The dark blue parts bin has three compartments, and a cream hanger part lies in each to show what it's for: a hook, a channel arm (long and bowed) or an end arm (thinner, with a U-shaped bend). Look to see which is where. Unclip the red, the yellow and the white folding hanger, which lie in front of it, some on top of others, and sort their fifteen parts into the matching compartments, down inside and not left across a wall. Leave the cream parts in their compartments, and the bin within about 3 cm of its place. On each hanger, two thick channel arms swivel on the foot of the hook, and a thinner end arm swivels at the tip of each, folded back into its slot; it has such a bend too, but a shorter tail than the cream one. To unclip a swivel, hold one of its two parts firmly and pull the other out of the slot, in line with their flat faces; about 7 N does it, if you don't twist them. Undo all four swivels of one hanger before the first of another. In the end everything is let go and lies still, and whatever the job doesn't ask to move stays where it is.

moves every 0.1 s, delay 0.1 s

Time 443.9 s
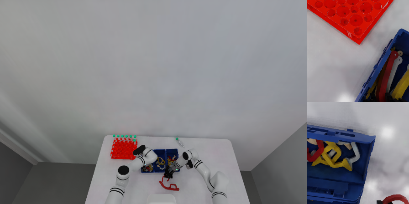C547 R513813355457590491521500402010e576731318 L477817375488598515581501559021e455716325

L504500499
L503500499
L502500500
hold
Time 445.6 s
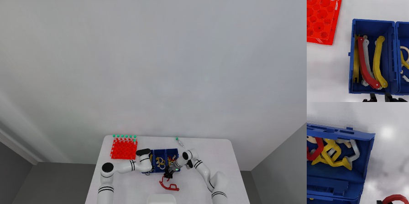C547 R513812355457590491521500402009e576731318 L485806364505597522600493505021e434709326

L508491488502519498500
L509492487503519498500
L509494487503518499509
L510496487502519499509
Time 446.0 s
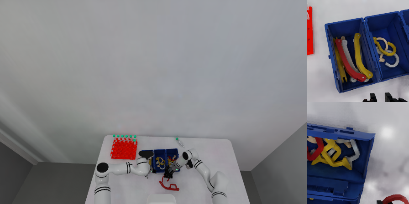C547 R513812355457590491521500402009e576731318 L490802358514596523597491477023e429707325

L511497488502519498507
L510498488502518498500
L509498487502518499500
L510498487502519498500
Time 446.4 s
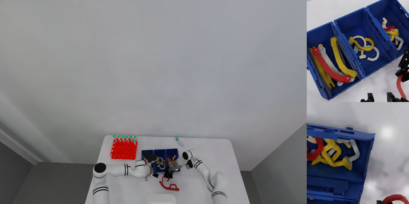C547 R513812355457590491521500402009e576731318 L495801353523595521586490451029e426706325

L509499488502519498500
L508500489502518498500
L508501489502518499500
L508501489501518499500
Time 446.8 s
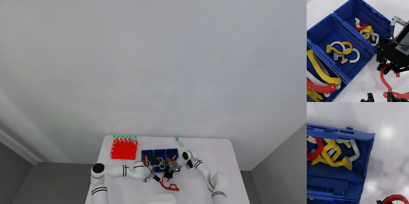C547 R513812355457590491521500402009e576731318 L500801348530594516568490428029e425706324

L508502490501518498500
L507502493502518498500
L505503492502518499500
L506502492501517498500
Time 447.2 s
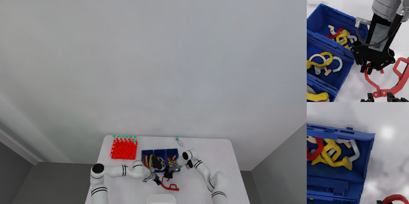C547 R513812355457590491521500402009e576731318 L504801344536593509544492411029e424706324

L506503492501518498500
L506503493501517498500
L506504493501517498500
L506504493501518499500
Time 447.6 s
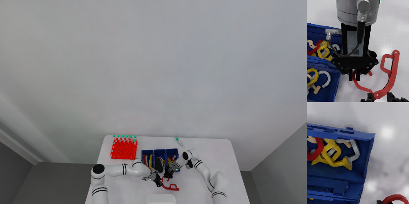C547 R513812355457590491521500402009e576731318 L507802341541591501517494402029e425708324

L504504494501518499500
L505504494501518498500
L503504494501518499500
L503505494501518499500
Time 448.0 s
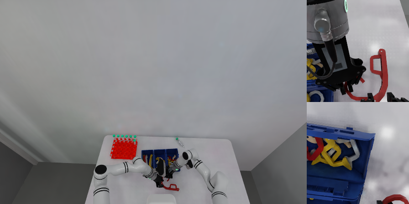C547 R513812355457590491521500402009e576731318 L508804339542591492489497401029e428711324

L504504495501518499500
L503504495501518499500
L503503495501517499500
L502503496500516499500
